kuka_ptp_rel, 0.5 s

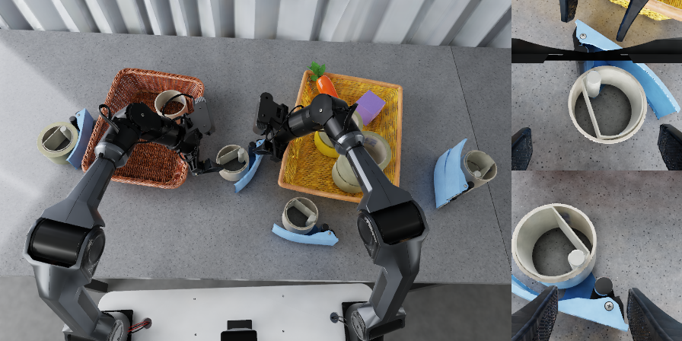R joints 15 116 -97 36 64 -78, 416 -59 93, 11 60 -80, 98 -18 0, 50. L joints -15 112 -90 -43 62 78, 392 55 101, 14 -63 -76, -98 -21 0, 96. Camera -2 -1 868, 40 -5 -92, -4 -100 4

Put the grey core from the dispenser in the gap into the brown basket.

R: PTP_REL {A1 0.82, A2 -1.46, A3 4.85, A4 -0.09, A5 -5.53, A6 2.70}
R: GRIP(0.0)
L: PTP_REL {A1 -2.37, A2 5.85, A3 -3.11, A4 -5.81, A5 2.12, A6 9.21}
L: GRIP(96.6)
